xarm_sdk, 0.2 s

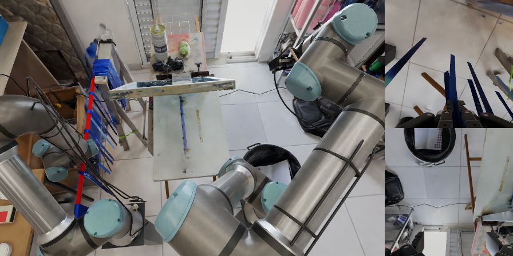R 370 -347 431, 47 0 -88, 1 100 0, 88. L 363 506 -159, 12 -39 -91, 95 30 0, 10. Camera -133 -7 989, 49 -2 -87, -9 -100 -3
right.set_servo_cartesian([370.5, -346.5, 431.4, 180.0, 28.1, 179.4])
right.set_gripper_position(850)
left.set_servo_cartesian([362.6, 506.1, -158.9, -179.8, 24.2, 107.7])
left.set_gripper_position(93)

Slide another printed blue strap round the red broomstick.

left.set_servo_cartesian([362.3, 506.2, -159.2, -179.8, 24.3, 107.8])
left.set_gripper_position(0)
